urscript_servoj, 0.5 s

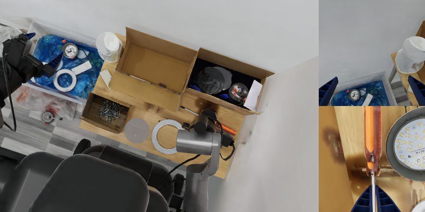R joints 3 -13 13 -122 1 91 25, 304 -234 61, 31 -13 -94, -93 16 -33, 5. L joints 16 15 36 -141 -125 -77 -63, 341 328 257, 79 -20 -58, -25 -97 0, 102. Camera 215 -76 1199, 7 1 -100, 33 -94 1
servoj([0.0522, -0.2233, 0.2234, -2.1372, 0.0163, 1.5885, 0.4294]) # right
rq_move(242) # right
servoj([0.2780, 0.2623, 0.6279, -2.4545, -2.1757, -1.3378, -1.1069]) # left
rq_move(0) # left

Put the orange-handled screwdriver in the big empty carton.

servoj([0.1555, -0.2072, 0.0024, -2.5299, -0.1895, 1.8426, 0.6350]) # right
rq_move(255) # right
